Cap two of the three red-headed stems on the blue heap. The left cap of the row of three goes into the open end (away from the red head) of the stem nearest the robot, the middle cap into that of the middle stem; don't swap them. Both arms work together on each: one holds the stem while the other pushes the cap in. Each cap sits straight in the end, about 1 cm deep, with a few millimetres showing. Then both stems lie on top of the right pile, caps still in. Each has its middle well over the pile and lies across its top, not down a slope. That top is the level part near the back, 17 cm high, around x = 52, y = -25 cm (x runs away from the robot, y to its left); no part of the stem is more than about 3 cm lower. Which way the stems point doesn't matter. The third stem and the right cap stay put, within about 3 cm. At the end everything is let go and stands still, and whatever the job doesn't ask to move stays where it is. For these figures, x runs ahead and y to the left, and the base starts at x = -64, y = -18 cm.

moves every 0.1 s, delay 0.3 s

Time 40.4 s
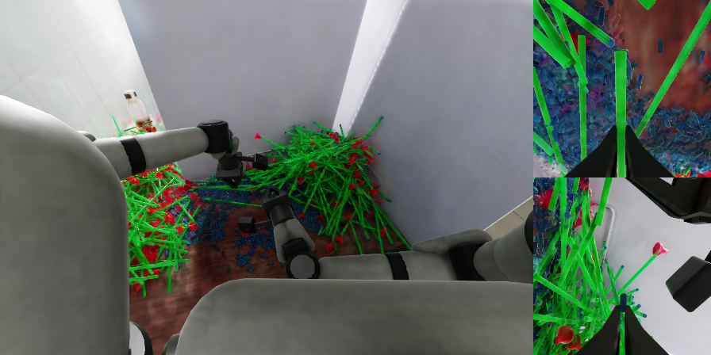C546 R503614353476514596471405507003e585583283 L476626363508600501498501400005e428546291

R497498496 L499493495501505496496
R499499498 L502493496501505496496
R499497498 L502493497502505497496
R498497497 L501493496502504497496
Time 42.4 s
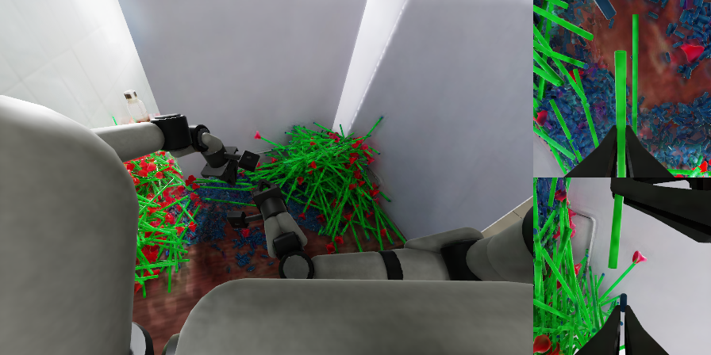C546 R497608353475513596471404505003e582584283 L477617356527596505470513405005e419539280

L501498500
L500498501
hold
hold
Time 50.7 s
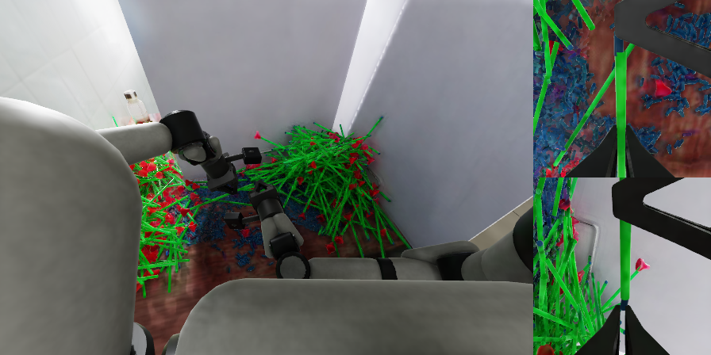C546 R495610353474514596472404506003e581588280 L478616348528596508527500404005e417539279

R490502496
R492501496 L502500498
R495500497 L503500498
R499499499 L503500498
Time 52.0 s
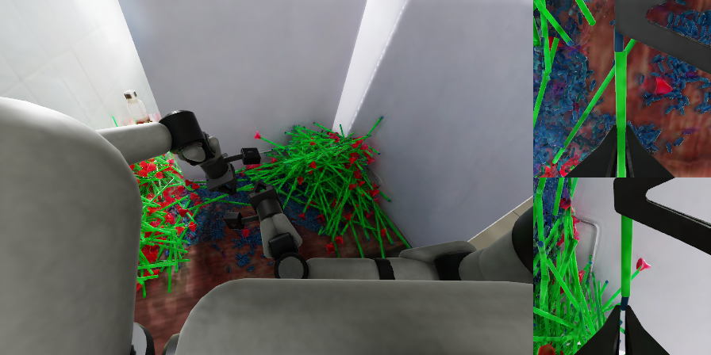C546 R496611354475514596471404507003e581588280 L478617347528596507528499404005e417539279

R499498500 L499499502
R499498500
R499498500
R499498500
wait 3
R502499501
R504499501
R506499501 L499500502501502501496
R506500500500500498498 L499500503501505501496
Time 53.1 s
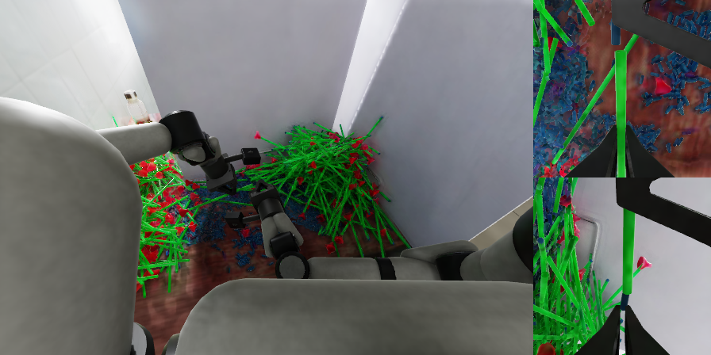C546 R496611354475514596472404506003e581588280 L478617347528596507528499404005e417539279

R506499498501500496498 L500500505502512501496
R504499496501500495498 L499498508504516501496
R503499494501499495498 L499497509505516501496
R503501493500499495498 L498498508504515502496
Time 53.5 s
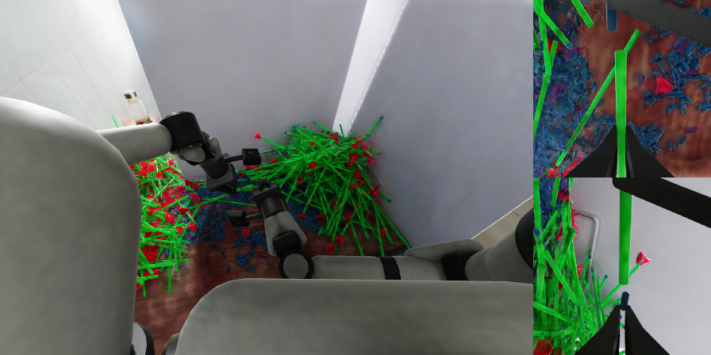C546 R498609355476513596470405505003e583586281 L478617348528596506520501402005e418539279

R503501496500500496498 L496500505502509502496
R502500496501499497498 L498500504502508501496
R502500495501499497498 L499499505502511501496
R502501495500499496498 L498500505502511502496
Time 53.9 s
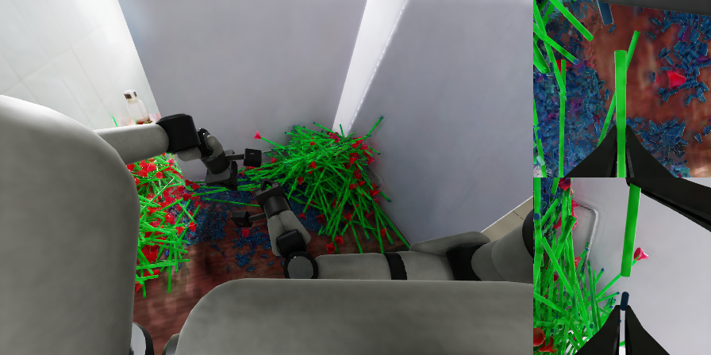C546 R500609354476513596464407504003e584583282 L478616352528596507500507400005e418538279

R501501495500500497498 L498499505502509501496
R501500497 L501499504502510501496
R501502496500500498498 L499499505503510501496
R500502496 L500499505502508501496
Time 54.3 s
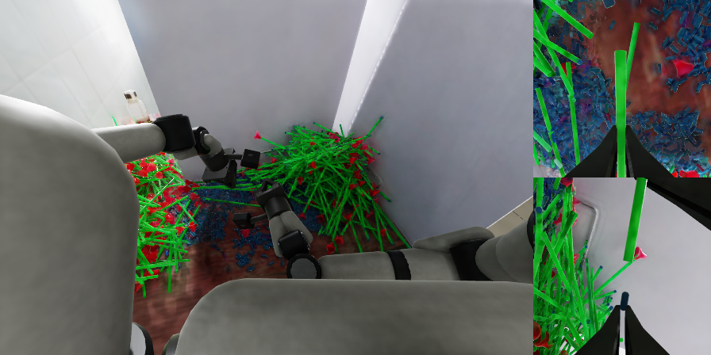C546 R500608353476513596461408502003e585582283 L478616353528596506486510402005e418537279

R498503497 L500499504501506501496
R497504499e498505497 L500499504501505501496
R495504499e498506496 L501498504502505500496
R495505497 L500498503501503500496
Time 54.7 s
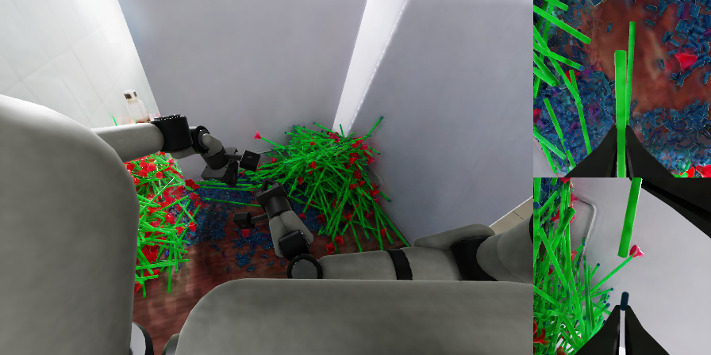C546 R500607353476513596460409502003e585581284 L477616355528596505475512404005e418538279

R496503500 L499499502
R496503501
R495504501
R496504500
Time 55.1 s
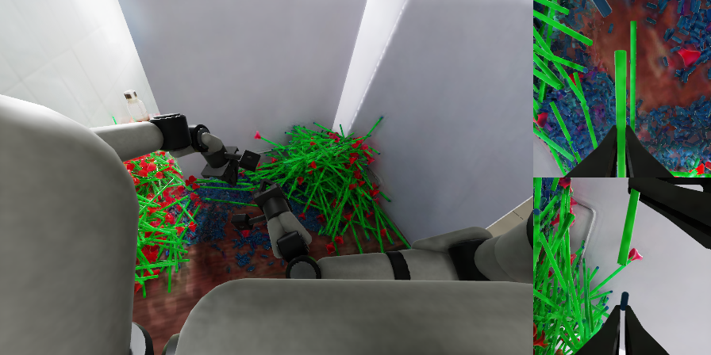C546 R499607352475513596460409502003e584582283 L478616355528596505471514405005e418538280

R498504499
R499503499
R500503499
R499503499
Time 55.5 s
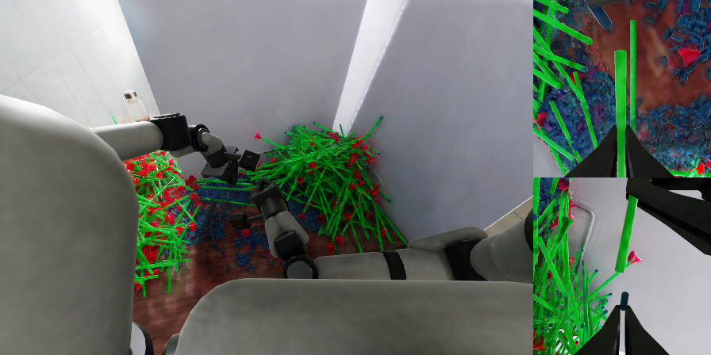C546 R498608353475513596460409502003e583583284 L478616356528596505471514405005e418538280

R500502499
hold
hold
hold
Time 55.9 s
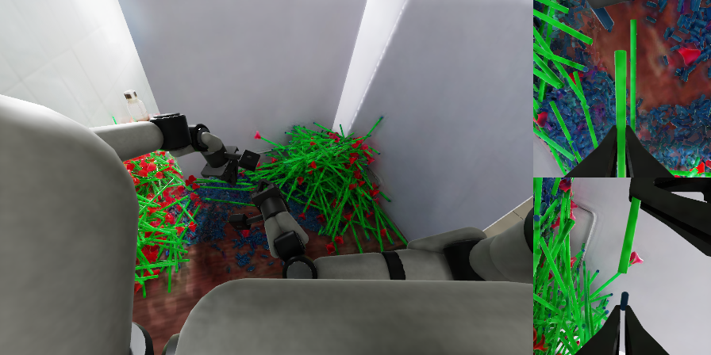C546 R497608352475513596459409502003e583583283 L478616356528596505471514405005e418538280

R498502499
R496504498
R494505498
R494504498
R495502499
R496501500
R495501501
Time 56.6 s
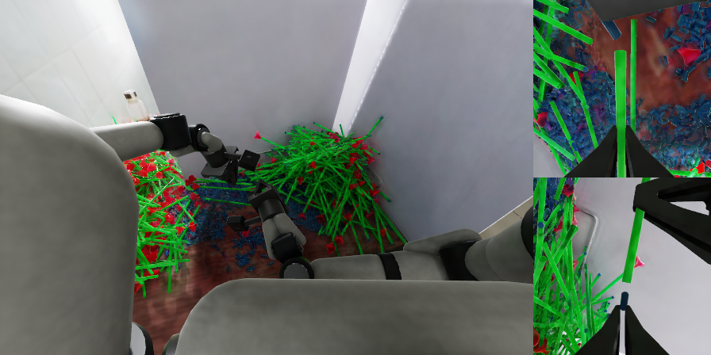C546 R495610352475513596459409502003e581584283 L478616356528596505471514405005e418538280

R495501501
R497501501
hold
hold
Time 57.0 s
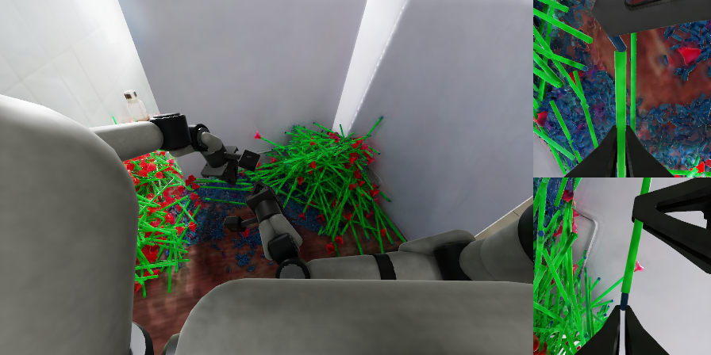C546 R494610352475513596459409502003e580585284 L477616356528596505471513405005e418538280

hold
R499500502
R498500503
R498500504
R499500505
R498500504 L500500497499494500496
R498501502 L500501493497489499496
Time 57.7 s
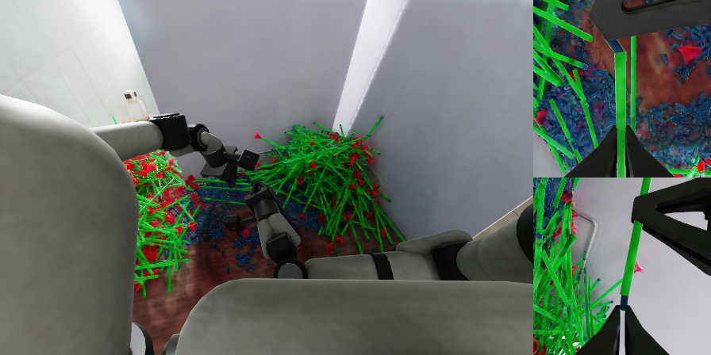C546 R493610353475513596459409502003e579585284 L477616356527596505471514405005e418538280

R497501500 L501501490496487499496
R497501499 L501501490496487499496
R498501499 L503500493498492499496
R498501499 L503500493498494499496
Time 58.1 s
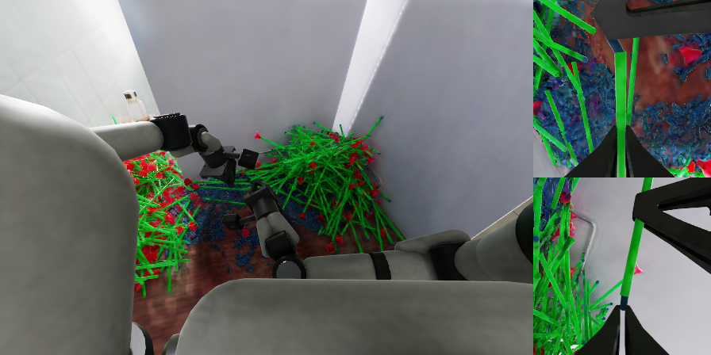C546 R493610354475513596459409502003e579585284 L476616355526596506483511402005e418537279

R498501498 L504500493497492498496
R498501497 L504500492497491498496
R499501498 L504500493498493499496
L504500493498493499496
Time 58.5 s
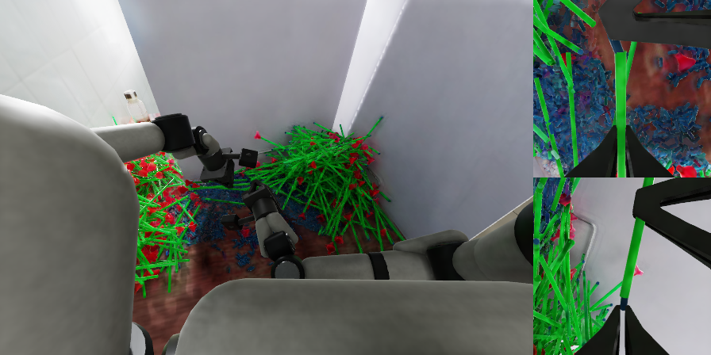C546 R492610354476513596459409502003e578586284 L475616353526596506497507400005e418537279

R499501498 L504500493497492499496
R499501497 L504500493497492499496
R499501497 L504500493498492499496
R500502497 L505500493498492498496
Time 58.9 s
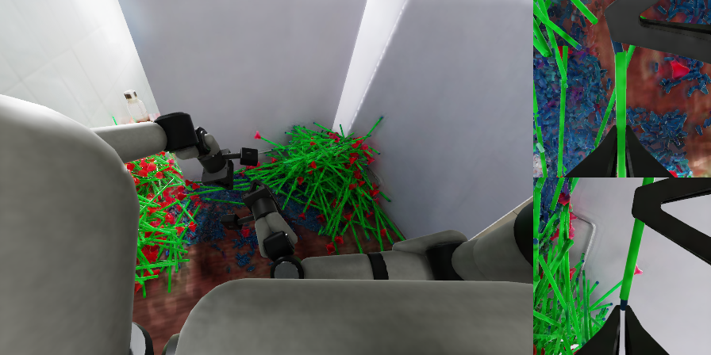C546 R492610354476513596460409502003e578586284 L475616351526596507508505400005e418537279

R500502496 L504500493497492498496
R499503496 L503501493497491499496
R500503496 L503500494498491500496
R500503496 L503500497499495500496
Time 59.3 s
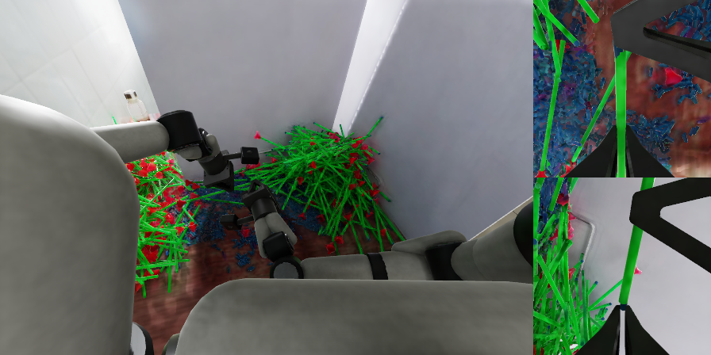C546 R492610353476512596460409502003e578586284 L476616349526596507520502402005e418537279

R500503496 L502500499
R499503497
R499503496
R499503496
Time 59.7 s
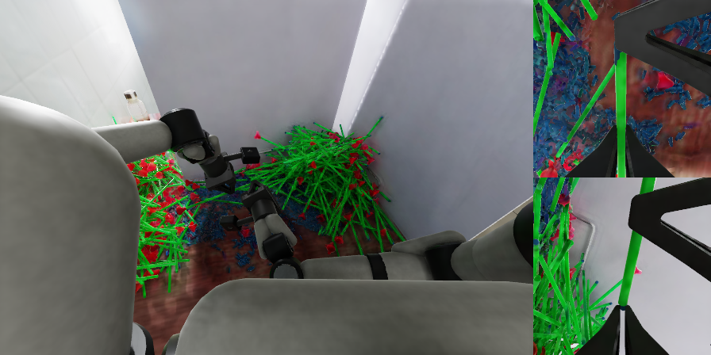C546 R492610353476512596460409502003e578586284 L477616348526596507527500404005e418538279

R499503497
R499502498
R499501498
R499501498
Re502503496
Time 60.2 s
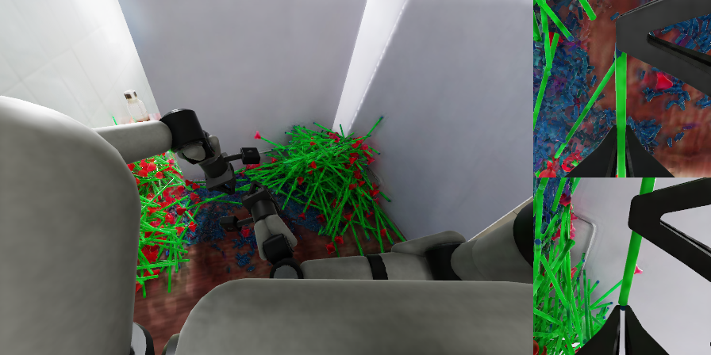C546 R492610352476513596460409502003e578586284 L477616347526596507528499404005e418538279

Re502503496
hold
hold
hold
R500499501500499500514
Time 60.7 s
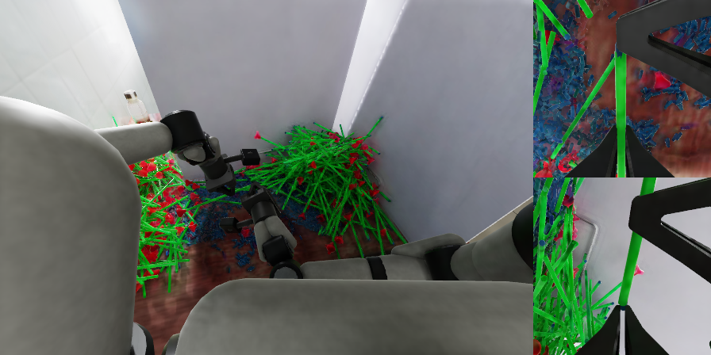C546 R492611352476513596459409502003e578587283 L477617347526596506528499404005e418539279

R500500501500500500511
R500500500500500500508
hold
hold
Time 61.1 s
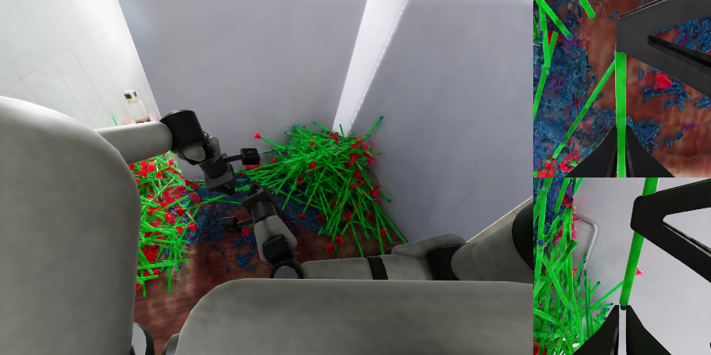C546 R492612352476513596458409502013e578587283 L477616348526596507528499404005e418539279

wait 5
R500498500500500500508
R500497501500500500508
R503495502500500500506
R504493503
R504495503 L500502498
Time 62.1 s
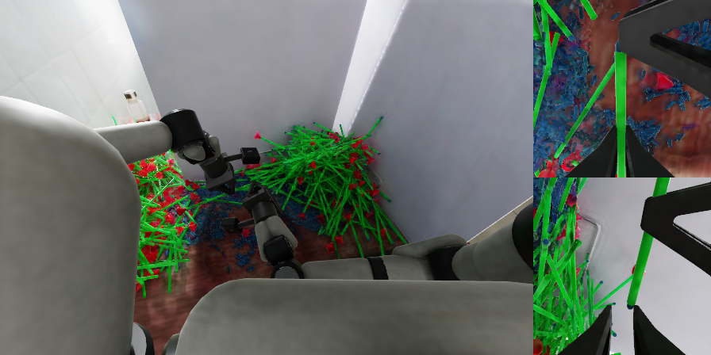C546 R493612352477514596458409503019e578587283 L477616348526596507528500404005e418539279

R508497505 L495502499
R511499506 L495502499
R511499507 L496502499
R511498507 L496502499
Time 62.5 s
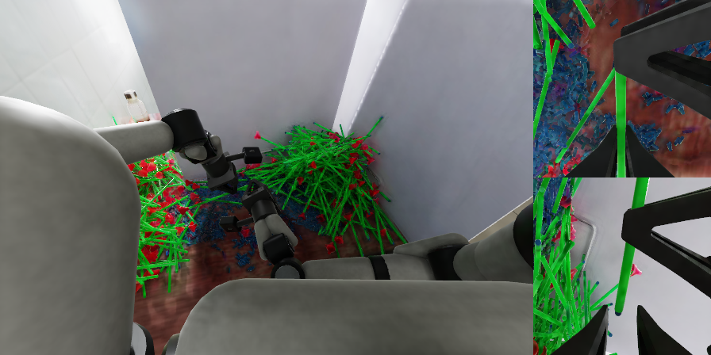C546 R493610352475514596459409503020e579586283 L478616348527596507527500404005e418539279

R510498507 L496501499
R509497507501501500492 L497501500
R506498505501501500492
R506499504501501499495
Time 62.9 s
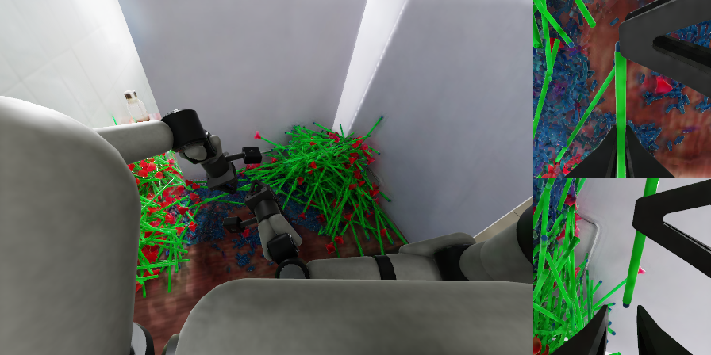C546 R494610352475515596459409503020e581586283 L478616348526596507527500404005e418539279

R505499504
R506500504
R505500504
R503500503501501500488
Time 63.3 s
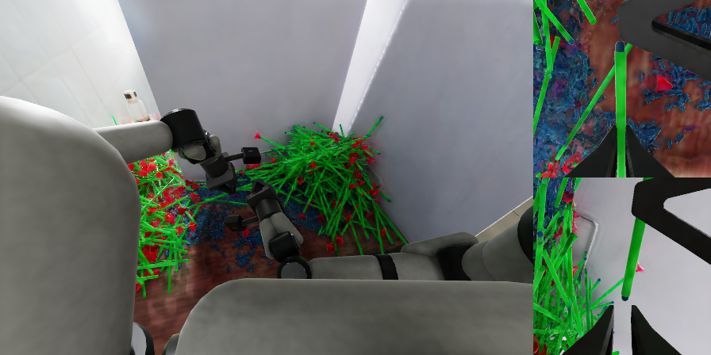C546 R495610353474514596459409503012e581585283 L477616348526596507527500404005e418539279

R501499502501500500488
hold
hold
hold
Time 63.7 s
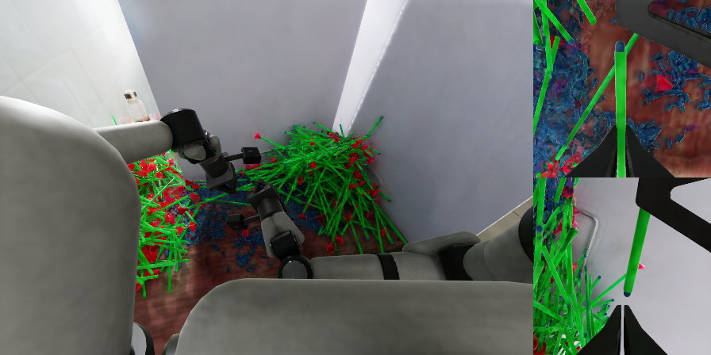C546 R495609353475513596459409502000e582585283 L477616348526596507527500404005e418539279

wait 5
R498501499
R495502499
R493501498
R492501498
R491502497
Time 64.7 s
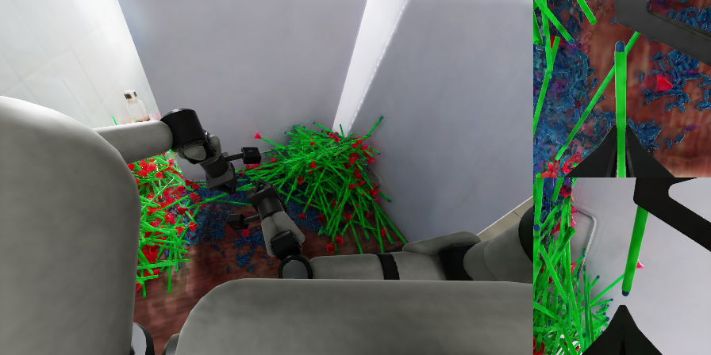C546 R495609354475513596459409502000e581585283 L477616348526596507527500404005e418539279

R491503496
R494503496
R496501497
R500500498
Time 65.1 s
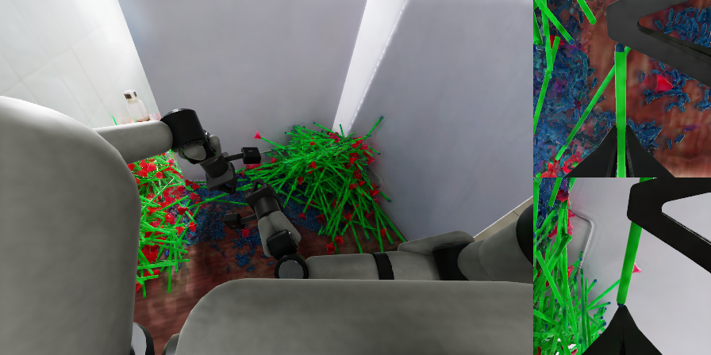C546 R493610354475513596459409501000e580586283 L477616348526596507527500404005e418539279

R502499499
R504499499
R506500499
R505499499
R504498500
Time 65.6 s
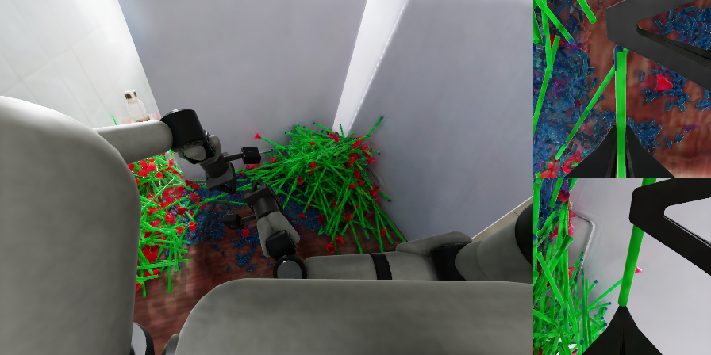C546 R494610354476513596458409502000e580586283 L477616348526596507527500404005e418539279

R501498500
R500498500
R499498500
R499498500
